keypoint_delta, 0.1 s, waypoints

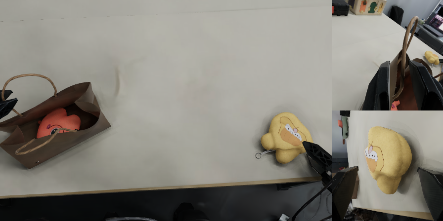R 297 890 130, -56 40 72, 38 90 -21, 66. L -277 732 200, 82 14 56, 56 -44 -70, 20. Camera 936, 0 97 24, 100 0 0

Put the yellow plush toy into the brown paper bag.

R486510513499495502501503499 L499500501504497494500501501
